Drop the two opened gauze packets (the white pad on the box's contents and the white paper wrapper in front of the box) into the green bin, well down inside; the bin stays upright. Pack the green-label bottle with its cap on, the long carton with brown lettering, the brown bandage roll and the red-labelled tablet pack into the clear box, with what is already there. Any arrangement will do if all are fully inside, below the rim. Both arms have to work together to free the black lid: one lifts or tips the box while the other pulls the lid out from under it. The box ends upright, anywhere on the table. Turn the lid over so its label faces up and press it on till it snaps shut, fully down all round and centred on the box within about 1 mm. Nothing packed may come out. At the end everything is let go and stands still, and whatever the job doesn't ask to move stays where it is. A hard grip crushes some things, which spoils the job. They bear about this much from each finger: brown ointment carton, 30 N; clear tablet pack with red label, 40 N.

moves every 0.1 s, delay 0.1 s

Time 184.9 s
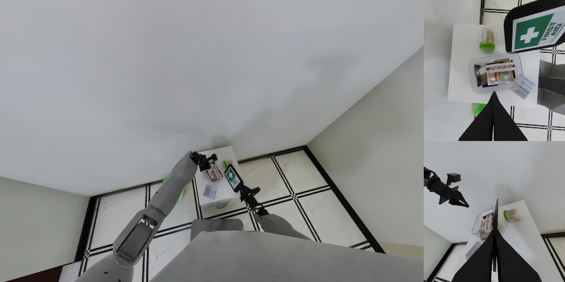C558 R550728306453513587576556533005e614644194 L497725336541590512528500404000e439649230 E500558

R462496517479508570496e445522506
R460500521483508560496e442523512
R460505522486507549496e442521516
R460510523490504533496e447518521
R467512520494502519496
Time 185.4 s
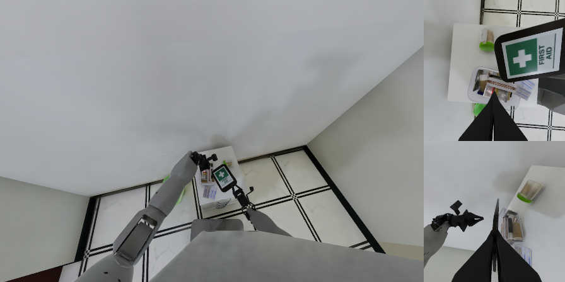C558 R534732310454502589518598506005e598650196 L497725336541590512528500404000e439649230 E500558

R476510515497501510496
R490505510498501505496
R494506507498501504496
R494506506498500504496
R492508506498500504496
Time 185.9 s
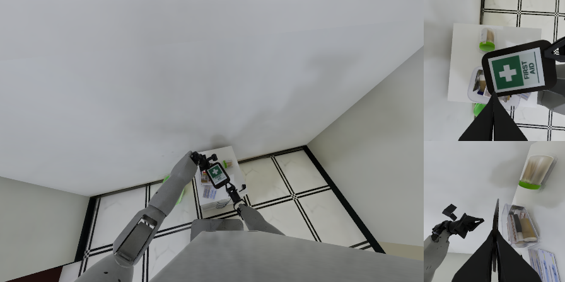C558 R528737313454503589508600501005e586653203 L497725336541590512528500404000e439649230 E500558

R489503507499500504496
R489500508500501504496
R492501506500501504496
R493503504499500504496
R494503504499500503496
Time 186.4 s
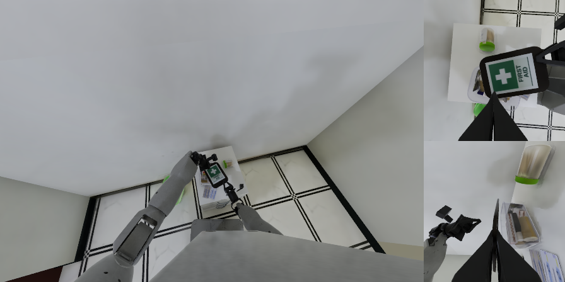C558 R523739315454502589503600499005e582654206 L497725336541590512528500404000e439649230 E500558

R495501505
R496499504
R498497503
R499498502
R500498501
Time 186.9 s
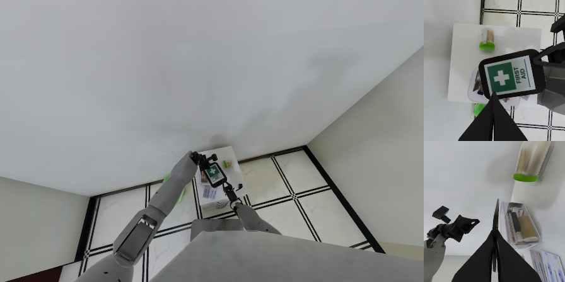C558 R522740316455501589501600499005e580654208 L497725336541590512528500404000e439649230 E500558

R499498502
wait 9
R499499500e501500501
R496497502500500502496e504500505
R492494504501499502496e508499511
R490491506502499502496e512499517
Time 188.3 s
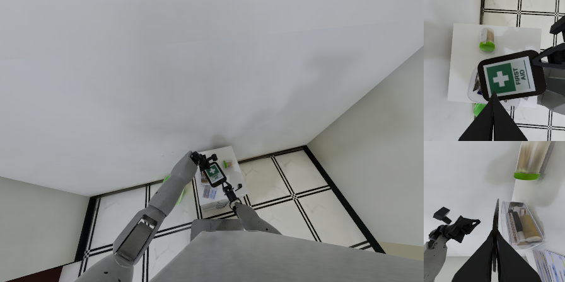C558 R519739316454500589498600498005e581654210 L497725336541590512528500404000e439649230 E500558

R494492508e516498521
R501494508502500500496e520497524
R506498506e521496525
R510502504e521495524
R514505503500500497496e521494522
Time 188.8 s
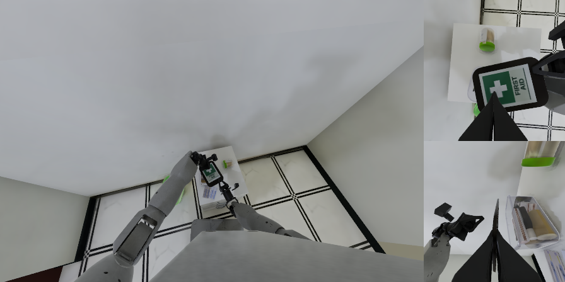C558 R516736316454497589495600500005e588653219 L497725336541590512528500404000e439649230 E500558

R517506502499501496496e520494518
R518505502499501496496e517495514
R513503502e511496509
R506500502e504499504
R502500501
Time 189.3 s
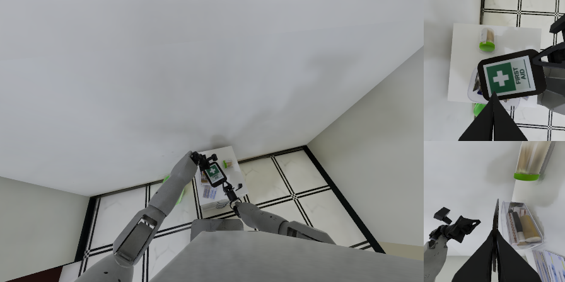C558 R523739317455501589500600499005e594651225 L497725336541590512528500404000e439649230 E500558

hold
R499501498
R499501498
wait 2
B499505496
B499510492
B498515487
B498518486
B497520485
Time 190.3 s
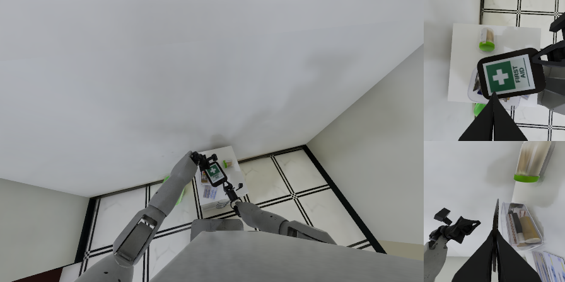C558 R523739317455501589500600499005e594651225 L497725336541590512527500404000e438649231 E500558

B497520485
B497520485
B497520485
B498520485
B498521485
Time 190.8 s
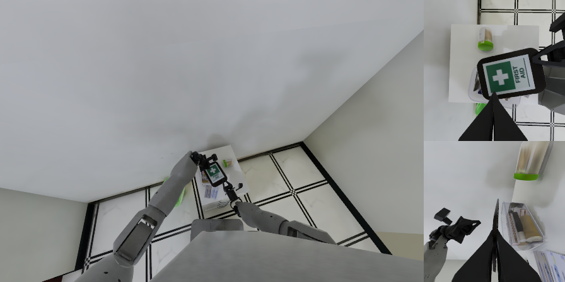C557 R520737316457501590500600499005e590648223 L495723336542590511526500403000e434647232 E500558

B498521486
B497521486
B497520485
B497520485
B497520485
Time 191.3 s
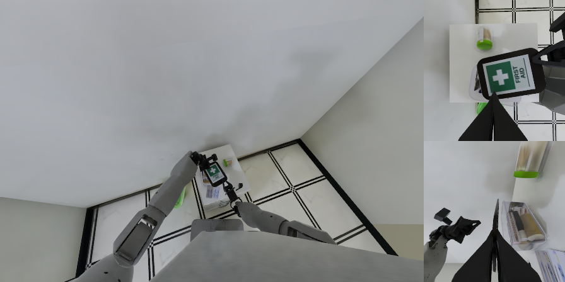C557 R524736314456501590500600499005e594647222 L499721333542590511527500404000e438646229 E500558

B497520486
B497520486
B497520485
B497521485
B497521485
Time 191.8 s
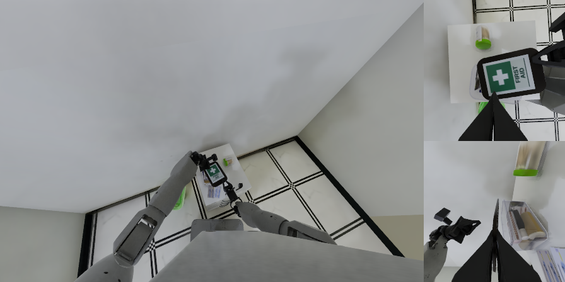C557 R521736317455501589500600499005e593647226 L496721336541590512528500404000e437646231 E500558

B497521485
B497520485
B497520486
B497520486
B497520486
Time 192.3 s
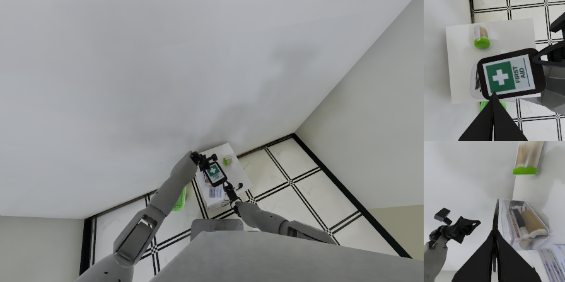C558 R519738316455501589500600499005e591649224 L494723335541590512527500404000e435648230 E500558

B497520485
B498521485
B498521485
B497521485
B497520485
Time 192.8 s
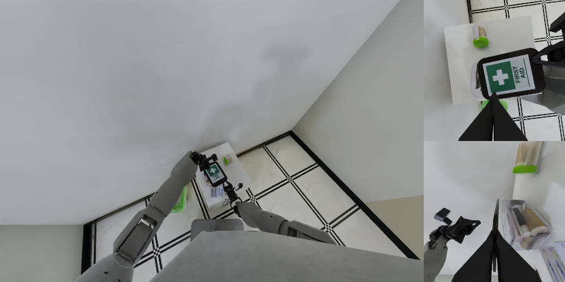C557 R523735317457501590500600499005e593647224 L498721336542590511526500403000e437645232 E500558

B497520485
B497520485
B497520485
B497520486
B497520486
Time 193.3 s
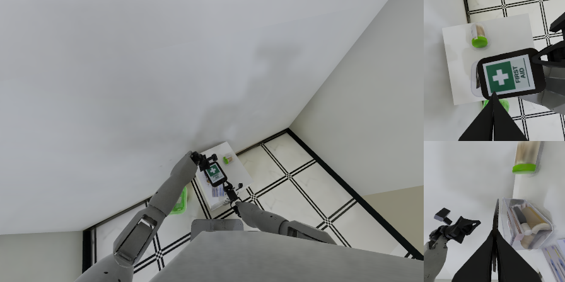C558 R520735320455501589500600499005e592646228 L495721339541590512527500404000e436645234 E500558

B497520486
B497521485
B497521485
B497521485
B497520485
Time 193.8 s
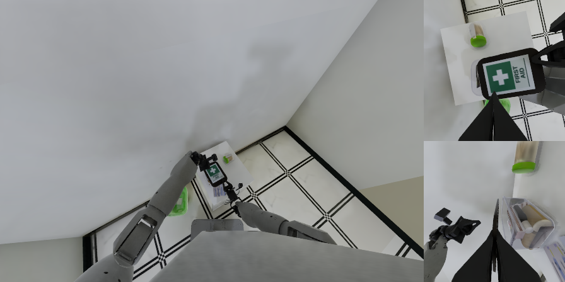C558 R520736318457501590500600499005e590648224 L496722337542590511526500403000e434646233 E500558

B497520485
B497520485
B497520485
B497520485
B497520486
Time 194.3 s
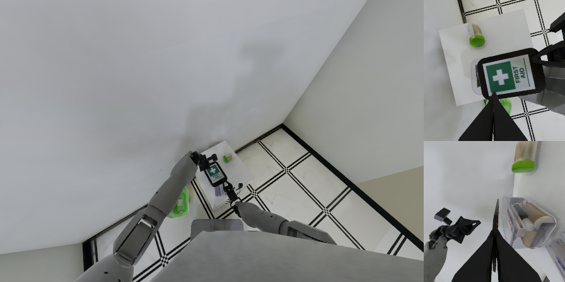C557 R520734322456501590500600499005e591645230 L495720342542590511527500404000e435644237 E500558

B497520486
B497520486
B496520485
B496520485
B496521485
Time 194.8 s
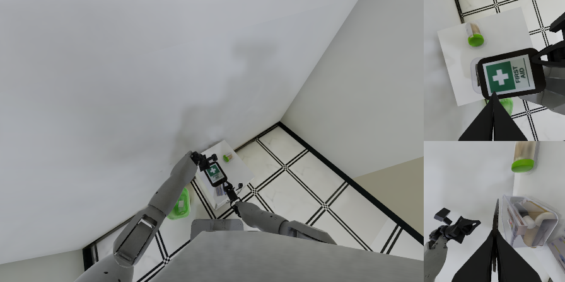C557 R521737319455501590500600499005e592648227 L496722338541590512527500404000e436647233 E500558

B497521485
B497521485
B497520485
B497520485
B497520486
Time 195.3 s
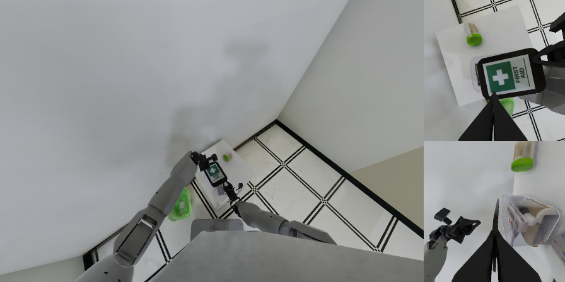C557 R521736323455501589500600499005e592647231 L496722342541590512527500404000e436646237 E500558

B497520486
B497515490
B498510494
B498506497
hold
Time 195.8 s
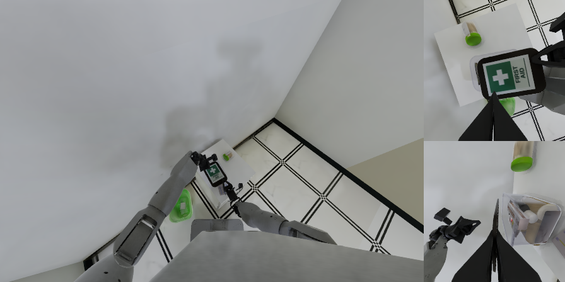C557 R517738316455501589500600499005e588649225 L492723335541590512527500404000e432648230 E500558

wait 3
R501500508
R502500516501501500496
R501501514e485504498
R501500516e481505497
R499504510500501502496
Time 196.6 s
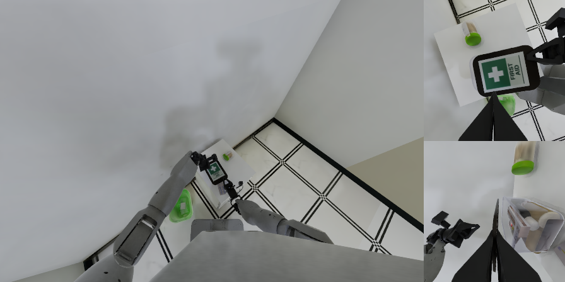C557 R519736324457499590500600502005e585650225 L492723335541590512528500404000e432648230 E500558

R496510503
R498507501
R499503504e483503495
R500503507501501501496e479503496
R501507505
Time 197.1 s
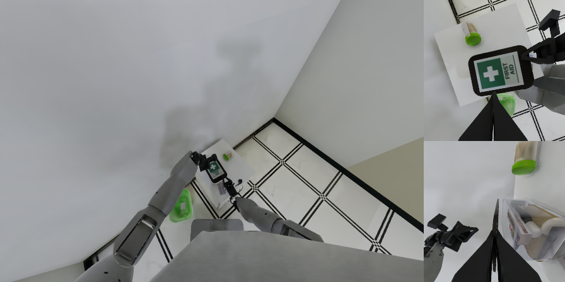C557 R519739326457498590499600502005e578651225 L492723335541590512528500404000e432648230 E500558

R494510499
R497505503
R499502504e487501500
R500499504e491501498
hold
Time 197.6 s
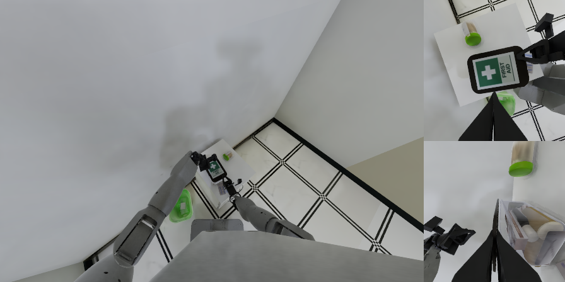C557 R518740328457498590499600502005e572651226 L492723335541590512528500404000e432648230 E500558

R498503496
R499503497
hold
hold
hold
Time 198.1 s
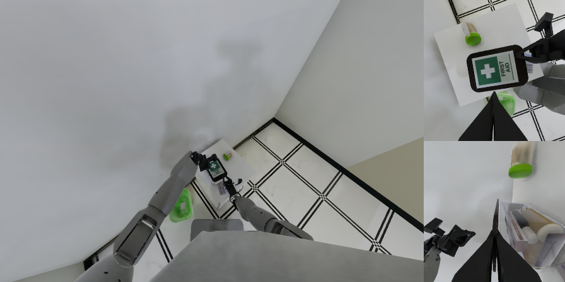C557 R518742326457499590499600501005e570651226 L492723335541590512528500404000e432648230 E500558

hold
R499500499
R499501499500500499496
R499504499
R499506500
R499505500
R499501502
R500500502
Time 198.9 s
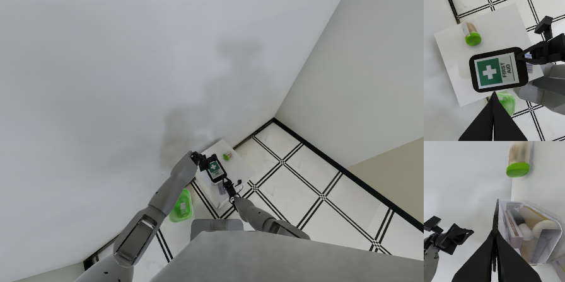C557 R517743325457499590499600501005e568651226 L492723335541590512528500404000e432648230 E500558

hold
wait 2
R501498501499500500514
R501496501499500500508
R500495500500500500506
R502500498
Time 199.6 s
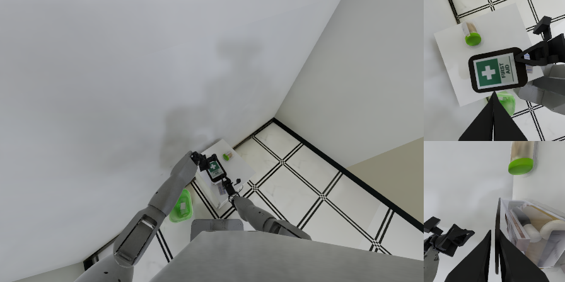C557 R515741327456498590498600501013e569651226 L492723335541590512528500404000e432648230 E500558

R503503498
R502502498
R504501494
R506501490
R508502486
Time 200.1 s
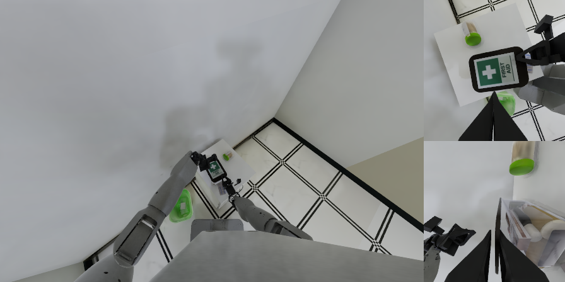C557 R516741325457499590498600501013e572651223 L492723335541590512528500404000e432648230 E500558

R509503485
R511500479e513502477
R512498475e517501472
R511499474
R513493471500499500527
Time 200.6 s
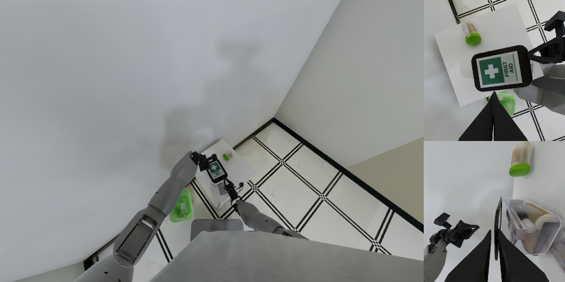C557 R520740316457499590498600500013e579651215 L492723335541590512528500404000e432648230 E500558

R515482471500500500527
R512485481500500500517
R508498489
R505504497
R498497503
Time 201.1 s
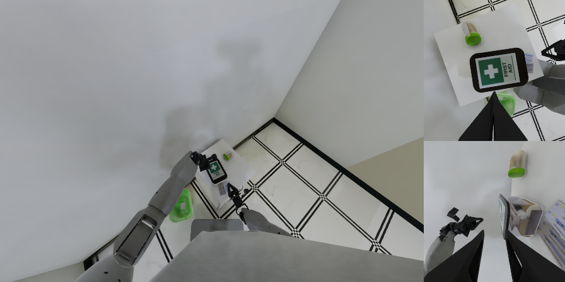C557 R526737307456501590500600499039e588650206 L492723335541590512528500404000e432648230 E500558

R497497503
R499498502
R500500501
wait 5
L508508499499500507517
L517516499497501515517
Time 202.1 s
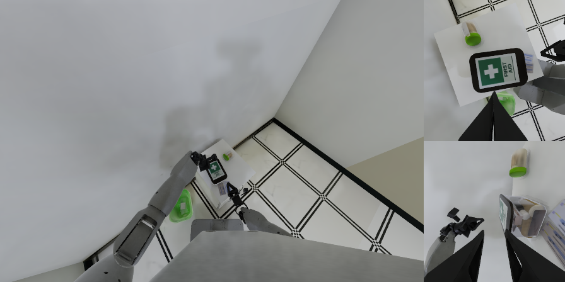C557 R525736308456500590499600500039e588650206 L491724335538592511528500404002e435647232 E500558

L526519500496503518531
L529515503496503517519
L522514506496502516527
L516513507497501515519
L512511505498501512511
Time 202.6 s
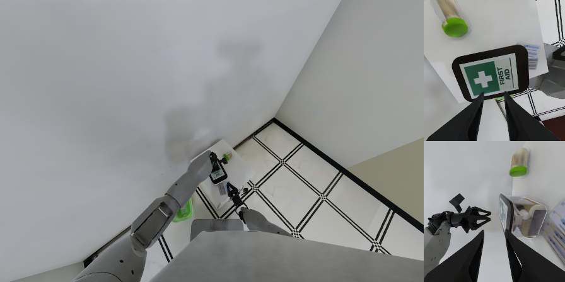C557 R525736308456500590499600500039e588650206 L502734334509600502524500403047e445646242 E500558

L508510503499500506500e523500506
L504510502e519502499
L502512497
L501512496
L501511497
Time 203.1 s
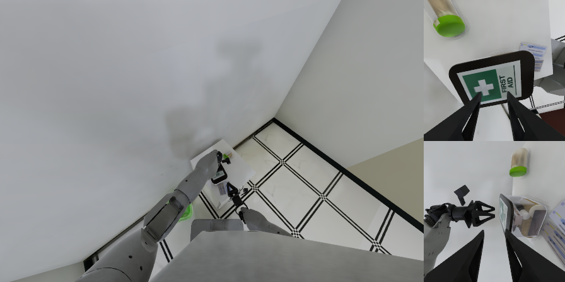C557 R525736308456500590499600500039e588650206 L504738335504600501524500403048e453646246 E500558

L501509499
L504508500
L504506500e512502497
L502504499e510502496
L502501499
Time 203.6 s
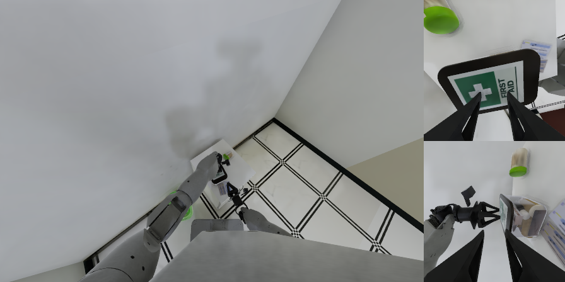C557 R525736308456500590499600500039e588650206 L504741336503600502525501403048e456646245 E500558

L502501497
L502502497
L501501498
L501501499
hold
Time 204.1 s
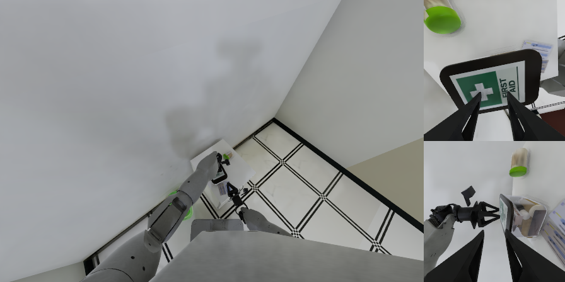C557 R525736308456500590499600500039e588650206 L505742335504600501524500403048e457646245 E500558

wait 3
L500503500
L500506500
L500508500
L500508501
L500508500
L500507498
L499508496
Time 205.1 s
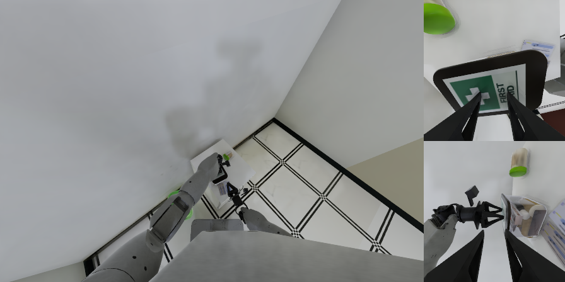C557 R525736308456500590499600500039e588650206 L505745334504600501523500403048e459646245 E500558

L497510495
L496511493
L497511491e505503493
L496510492e505502493
L497510492
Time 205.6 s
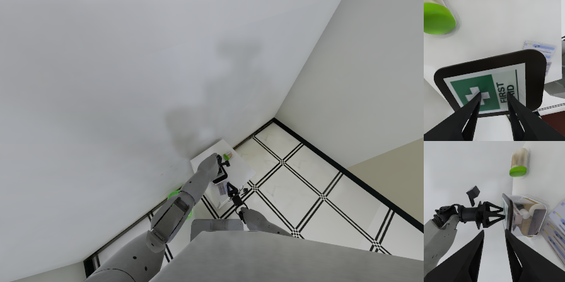C557 R525736308456500590499600500039e588650206 L505746334505600502525500403048e460646244 E500558

L497509493
L496509493
L496502497
L498495501
L498481501
L497469503500500499500
L485467507504499492500
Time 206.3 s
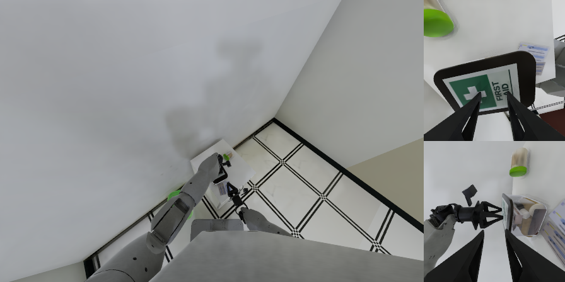C557 R525736308456500590499600500039e588650206 L507740333506600500523499403048e457647242 E500558

L475473505505498486500
L468479500504497483500
L466483495503497484500e472507468
L472480496504497483500e477505470
L477478497505498483500
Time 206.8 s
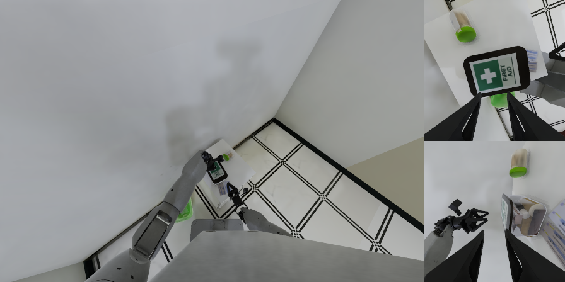C557 R525736308456500590499600500039e588650206 L495726336534594510528500404048e445649232 E500558

L488488496502499490500
L493497497
L497501500
hold
hold
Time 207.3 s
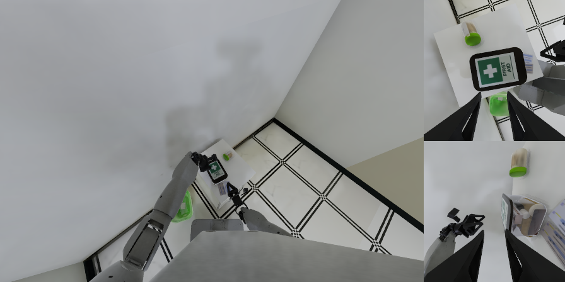C557 R525736308456500590499600500039e588650206 L492723335542590512528500404048e441650226 E500558

hold
hold
hold
hold
hold
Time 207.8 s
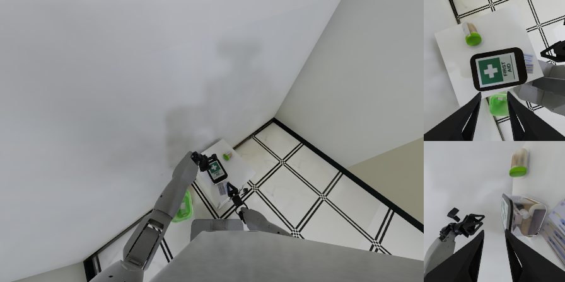C557 R525736308456500590499600500039e588650206 L492723335542590512528500404048e441650227 E500558

hold
hold
hold
hold
hold
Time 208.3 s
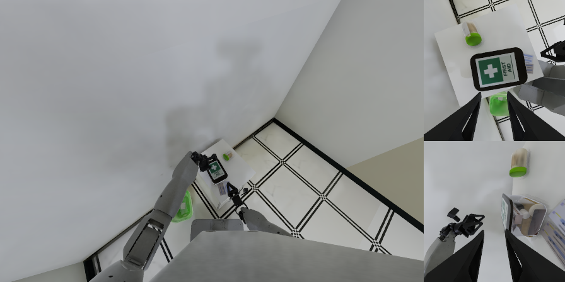C557 R525736308456500590499600500039e588650206 L492723335542590512528500404048e441650227 E500558

done
